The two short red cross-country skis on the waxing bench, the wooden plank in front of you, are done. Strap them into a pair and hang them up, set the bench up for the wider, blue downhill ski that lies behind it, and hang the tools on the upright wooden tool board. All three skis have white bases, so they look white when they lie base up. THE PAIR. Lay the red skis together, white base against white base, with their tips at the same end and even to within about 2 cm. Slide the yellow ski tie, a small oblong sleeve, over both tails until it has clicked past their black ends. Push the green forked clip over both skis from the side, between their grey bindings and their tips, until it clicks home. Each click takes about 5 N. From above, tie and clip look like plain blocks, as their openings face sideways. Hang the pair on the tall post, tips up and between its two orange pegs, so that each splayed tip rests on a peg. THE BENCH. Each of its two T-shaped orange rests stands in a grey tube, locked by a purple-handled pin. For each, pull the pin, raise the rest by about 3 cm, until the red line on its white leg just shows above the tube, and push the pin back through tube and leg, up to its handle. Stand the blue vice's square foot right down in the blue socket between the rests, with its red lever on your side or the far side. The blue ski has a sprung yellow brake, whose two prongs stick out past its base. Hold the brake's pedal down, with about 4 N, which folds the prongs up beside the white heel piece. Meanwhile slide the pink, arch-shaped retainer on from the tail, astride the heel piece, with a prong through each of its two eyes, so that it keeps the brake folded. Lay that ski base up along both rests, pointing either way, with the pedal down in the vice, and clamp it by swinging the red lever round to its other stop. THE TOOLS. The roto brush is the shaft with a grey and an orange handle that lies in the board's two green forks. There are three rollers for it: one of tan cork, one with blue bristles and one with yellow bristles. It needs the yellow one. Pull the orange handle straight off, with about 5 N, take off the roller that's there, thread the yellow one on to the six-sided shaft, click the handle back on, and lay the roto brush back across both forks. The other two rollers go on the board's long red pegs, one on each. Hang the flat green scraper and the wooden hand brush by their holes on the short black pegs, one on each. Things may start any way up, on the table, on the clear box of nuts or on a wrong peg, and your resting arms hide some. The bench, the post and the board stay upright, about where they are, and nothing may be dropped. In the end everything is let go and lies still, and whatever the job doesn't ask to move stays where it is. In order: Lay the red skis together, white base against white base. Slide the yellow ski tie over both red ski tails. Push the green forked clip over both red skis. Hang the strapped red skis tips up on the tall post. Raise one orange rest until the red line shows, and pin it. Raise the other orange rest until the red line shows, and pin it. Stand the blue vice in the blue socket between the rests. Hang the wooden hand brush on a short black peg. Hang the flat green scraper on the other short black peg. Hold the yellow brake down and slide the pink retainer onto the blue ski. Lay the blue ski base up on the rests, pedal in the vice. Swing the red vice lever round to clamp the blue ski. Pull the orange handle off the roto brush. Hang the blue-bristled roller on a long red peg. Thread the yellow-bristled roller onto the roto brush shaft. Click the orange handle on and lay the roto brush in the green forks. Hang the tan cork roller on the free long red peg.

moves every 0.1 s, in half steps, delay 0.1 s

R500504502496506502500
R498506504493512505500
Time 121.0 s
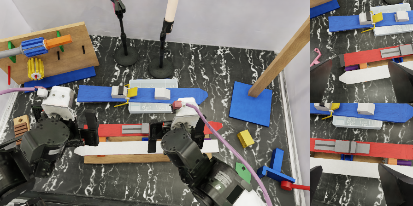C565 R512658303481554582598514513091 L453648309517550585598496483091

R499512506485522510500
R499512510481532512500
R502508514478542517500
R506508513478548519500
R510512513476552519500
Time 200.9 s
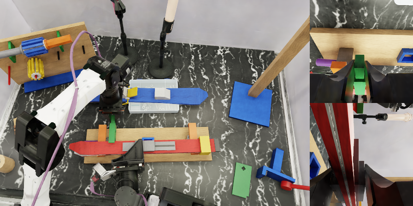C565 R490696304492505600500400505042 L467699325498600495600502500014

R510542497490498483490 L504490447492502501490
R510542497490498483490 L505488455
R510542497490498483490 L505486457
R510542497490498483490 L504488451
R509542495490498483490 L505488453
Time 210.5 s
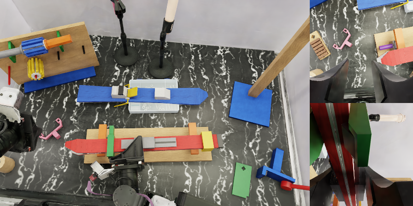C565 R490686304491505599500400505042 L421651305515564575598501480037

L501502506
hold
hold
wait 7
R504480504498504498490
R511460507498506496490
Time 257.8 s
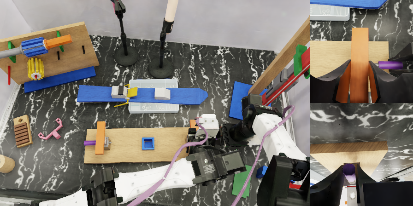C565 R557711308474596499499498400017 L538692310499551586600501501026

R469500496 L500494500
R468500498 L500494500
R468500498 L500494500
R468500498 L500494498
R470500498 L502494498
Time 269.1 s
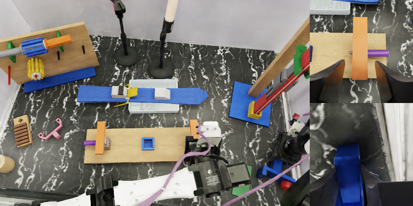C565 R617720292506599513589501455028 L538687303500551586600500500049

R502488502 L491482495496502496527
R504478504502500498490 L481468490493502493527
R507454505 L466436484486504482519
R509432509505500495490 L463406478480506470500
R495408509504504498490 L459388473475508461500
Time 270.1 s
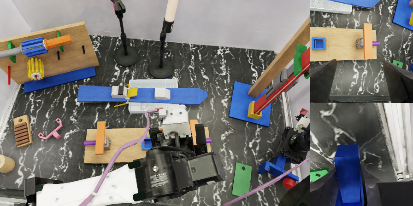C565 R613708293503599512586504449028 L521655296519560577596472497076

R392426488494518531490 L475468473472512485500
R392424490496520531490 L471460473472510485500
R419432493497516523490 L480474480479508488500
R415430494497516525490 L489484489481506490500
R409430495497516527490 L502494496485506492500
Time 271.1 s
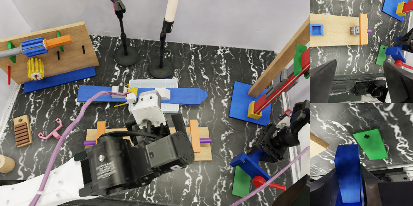C565 R585697293477597505571520433028 L513642293532568566591458499076

R407430493495514529490 L528530513494504501500
R403426493496516531490 L527522509496504498500
R401426496494520535490 L527512505496504496500
R389420497494522539490 L527512505496506496500
R377416500493522543490 L525514503496506498500
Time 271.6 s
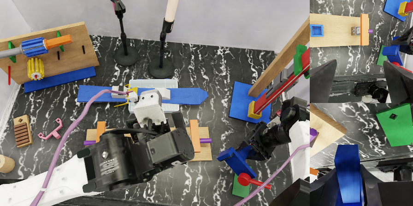C565 R572692294466594504562525426028 L513645294532569565591459499076

R375412501493524545490 L525514503496504498500
R375412501491526545490 L521514504
R376412504491526547490 L519514504
R374412507491526547490 L515514504
R374414509492526549490 L510510503
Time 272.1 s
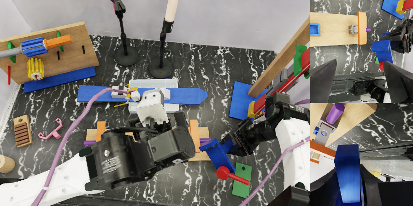C565 R555685297452588505549531418028 L515646294534570563591458498076

R377418512492526551490 L506500501
R387424515494524549490 L500492500
R397428516495522547490 L498490500
R411432514497518545490 L498496500
R427434511501516540490
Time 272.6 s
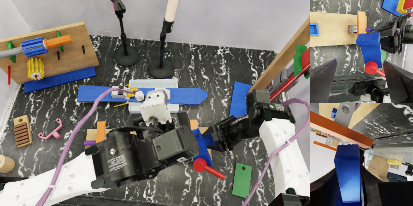C565 R538680301440580506533532411028 L516647294534570563591458498076

R436434507502512538490
R442436505504508534490
R444436503506506534490
R448438500506504532490
R449438498506502532490
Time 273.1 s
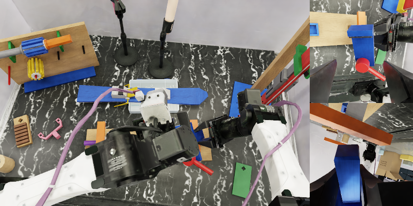C565 R532679304435575509524532408028 L516647294534570563591458498076

R451436498506500532490
R451436498506500532490
R455438493508500531490
R461440493507498529490
R467442490507498527490
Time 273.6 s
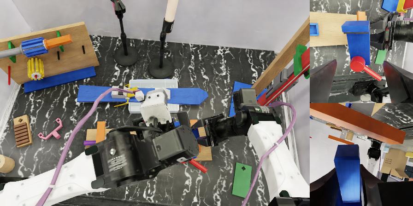C565 R529678305433573510520532407028 L516647294534570563591458498076

R469438492509496527490
R471438489509496527490
R471440489509494525490
R473444489509494525490
R477454491507496521490
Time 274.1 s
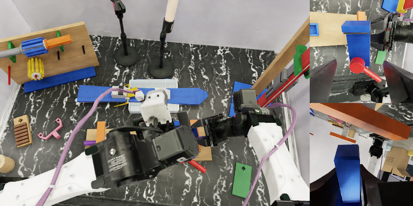C565 R527676305430571512519534408028 L516647294534570563591458498076

R481466494502496518490
R488480497499498512490
R492488501499498508490
R496494502
hold
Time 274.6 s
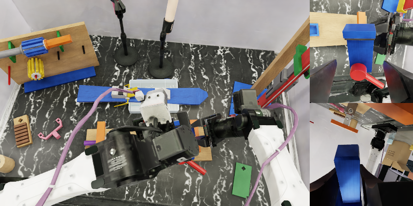C565 R525671303425565512517537409028 L516647295534570563591458498076

hold
hold
hold
hold
R502504502
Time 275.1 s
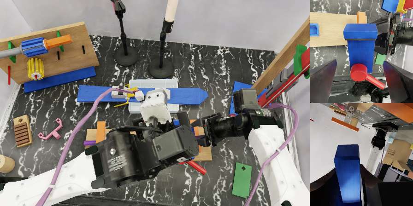C565 R524670304424564512517538409028 L516647295534570563591458498076

R502506500
R502508500
R502506500
R502504500 L501504508
R502504500 L506510515502500498500
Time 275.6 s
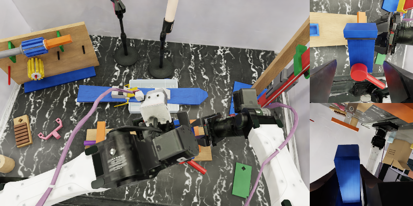C565 R524670304424564512517537409028 L516647295534570563591458498076

L511520529
L517528540504500496500
L516528534
L519526528
L522520520502506496500
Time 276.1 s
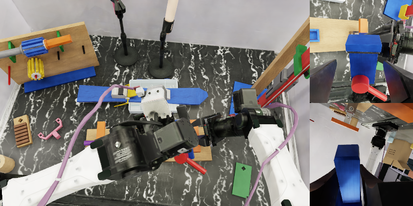C565 R524670304424564512517537409028 L517650300532569565591458500076

L522520518500506496500
L520526516
L518528514
L517530508498506500500
L517534508496506502500
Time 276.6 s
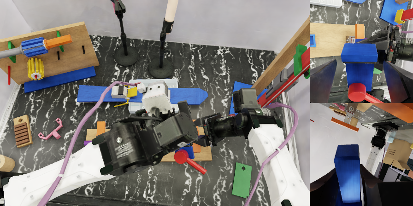C565 R524670304424564512517537409028 L518650303534567566590455499076

L519536510496506502500
L520536512496506502500
L519536510496506502500
L517538506496506502500
L516540502495506505500
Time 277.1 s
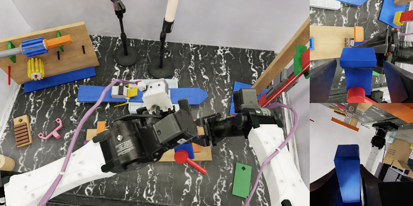C565 R524670304424564512517537409028 L519650305535566566589454499076

L516538500495506505500
L514532500495506505500
L514532500495504505500
L512532501496504504500
L510526501
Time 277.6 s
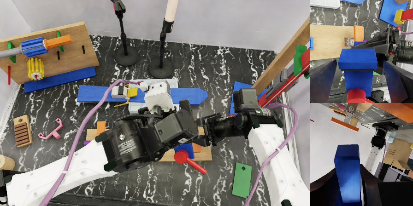C565 R524670304424564512517537409028 L520653305535567565589455498076

L506516499
hold
L500496502
L498496500
L498496500
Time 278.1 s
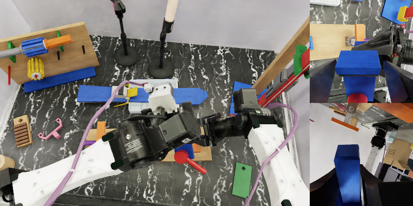C565 R524670304424564512517537409028 L521656305535568564590456498076

L496496500
L496496500
L496496500
L498496500
L498496500
L498498500
L498498500
L498496500
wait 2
L498498500
hold
L498498500500500500460
L498498500500500500460
L498498500500500500460
L500496500500500498460
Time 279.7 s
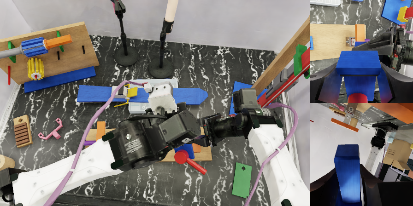C565 R524671304424564512517537409028 L521656305535568564590457498050

L500496500500500498460
L500496500500500498460
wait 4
R500500500500500500524
R500500500500500500524
R500500500500500500522
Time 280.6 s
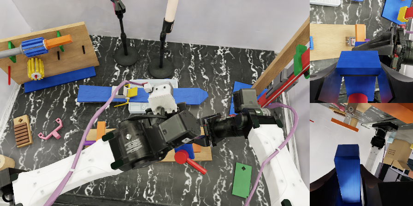C565 R524670304424564512517537409038 L521656305534569564590457498050

R502504502 L506492501
R504506502 L512484501503500492490
R504506502 L514484502503500492490
R504506502 L514484502503500492490
R504506502 L512484503503500492490
R504506502 L512484503503500492490
R508502501 L501496506498500498490
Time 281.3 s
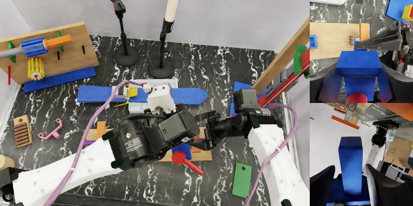C565 R524670304423563511517537409051 L520657305533570563591459498050

R512496499 L489508507493502507490
R520486498 L471526513484504516490
R528478495 L454540519475504527490
R538466494 L439558525468506536490
R545462489 L430572520463510543490
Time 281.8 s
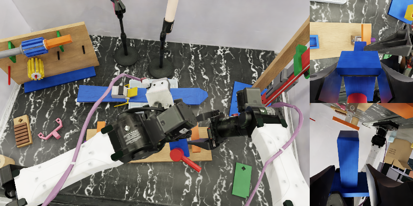C565 R527668304424564513516538409051 L518659308531574559592461500050

R543464485 L423580511459512547490
R538470481496496500500 L420580503455514550490
R522484481494494503500 L419576497455516550490
R508492483494494503500 L421570493457514545490
R501498488494494503500 L428556484462514541490
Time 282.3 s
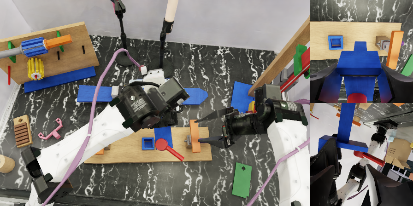C565 R535662303425564514516539409051 L508671316516589543598481503050

R499498492 L437550475466512534490
R500498496 L448544472471510528490
R498496496 L454542469475508525490
R498496498 L456542471477508523490
R498496498 L457544473477506523490
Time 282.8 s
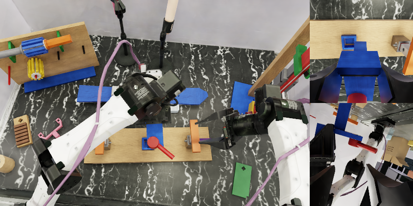C565 R535662302424564512518537409051 L503677318508594534600491501050

L457550473478504523490
L463548474480504520490
L465548474482504520490
L469538473484504516490
L471532475486504514490
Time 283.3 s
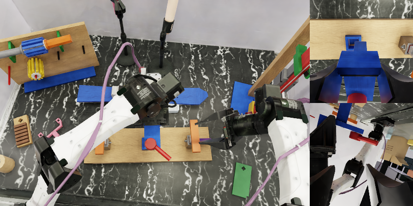C565 R535662302424564511518537409051 L501682317505595531600495500050

L469524473486504514490
L469514473486502514490
L469506473487502514490
L466506472486502514490
L466506472486502514490
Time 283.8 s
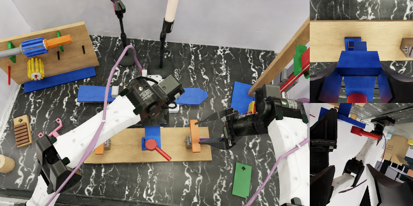C565 R535662302424564511518537409051 L502685318504595530600495500050

L466506472486502514490
L466506472487502514490
L469504475487502514490
L471504479489502511490
L476502483491502509490
L485502490495500507490
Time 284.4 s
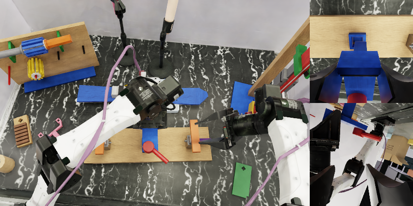C565 R535662302424564511518537409051 L499685315501597526600499499050

L491500493
L498500496
hold
hold
hold
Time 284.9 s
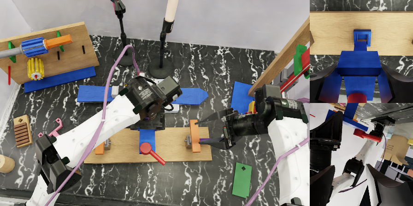C565 R535662302424564511518537409051 L497685314499597524600502499050

L505504505502500498490
L505508509504500496490
L505512511504498496490
L506516513504498496490
L508510515505498493490
L508506515507498491490
L507500511505500493490
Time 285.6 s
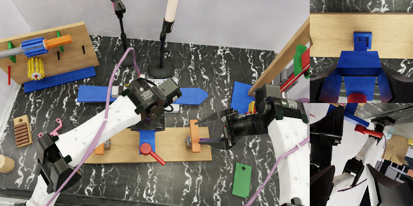C565 R535662302424564511518537409051 L497689314498597523600503499050

L505490509505500493490
L507482509507500491490
L507482509507500491490
L505482509507500491490
L505484507505500493490
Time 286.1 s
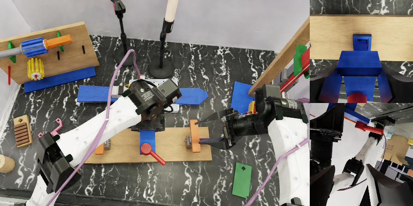C565 R535662302424564511518537409051 L497691315498597524600502500050

L503486506
L500492502
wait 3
L500506500
L500512500
L500512500
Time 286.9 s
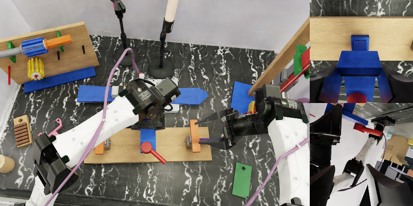C565 R535662302424564511518537409051 L498689316501597526600499500050

L500516500
L502516500
L502518500
L500518500
L500520502
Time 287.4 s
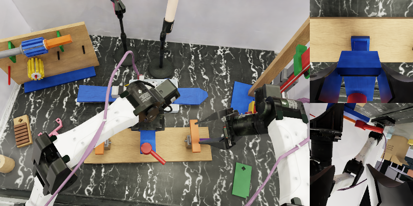C565 R535662302424564511518537409051 L498692315501597525600499500050

L502518502
L502518504
L502518504
L502516504
L502518504
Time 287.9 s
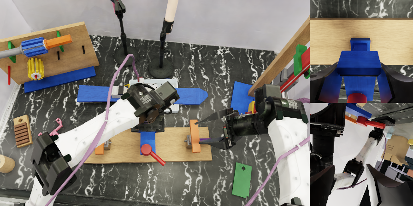C565 R535662302424564511518537409051 L498695315501597525600499499050

L502518504
L500516504
L502518504
L502518504
L502516504
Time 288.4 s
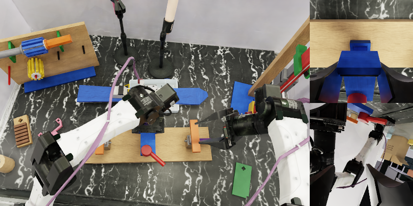C565 R535662302424564511518537409051 L498698315501597525600499499050

L500514504
L502514504
L502514504
L502514504
L502514504
